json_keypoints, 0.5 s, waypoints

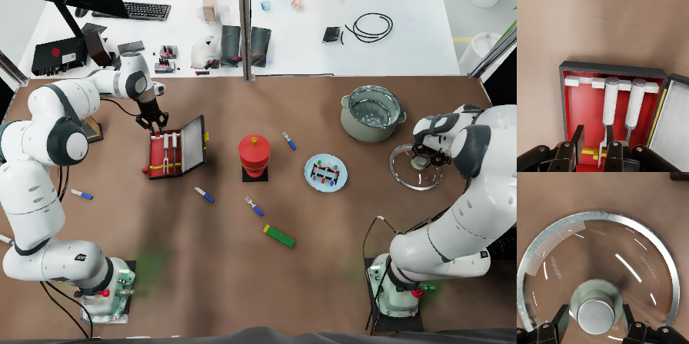R 450 -741 55, -1 0 -100, -68 -73 1, 60. L 591 406 94, -32 -3 -95, 20 -98 -4, 27. Camera -150 -28 1208, 44 -1 -90, -1 -100 0
{"right": {"points": [450.5, -740.7, 175.1, 477.1, -711.8, 54.9, 422.3, -770.1, 55.3]}, "left": {"points": [630.1, 409.0, 207.7, 596.0, 382.7, 93.3, 586.8, 428.5, 95.0]}}

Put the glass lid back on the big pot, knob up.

{"right": {"points": [451.2, -740.2, 176.5, 478.0, -711.3, 56.4, 423.6, -769.3, 56.6]}, "left": {"points": [614.0, 560.2, 297.3, 611.3, 541.1, 176.6, 580.4, 575.7, 180.8]}}
